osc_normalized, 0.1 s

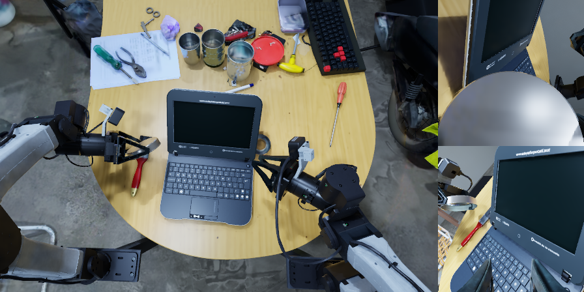R 274 -109 162, 52 80 -30, 59 -59 -55, 31. L 313 203 119, 9 -92 -39, -39 -40 83, 92. Camera 156 -11 723, 27 1 -96, 4 -100 0

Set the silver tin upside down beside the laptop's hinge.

[0.064, -0.056, -0.037, -0.014, 0.040, 0.085, 0.35, 0.025, 0.029, -0.023, 0.025, -0.086, -0.048, -0.75]
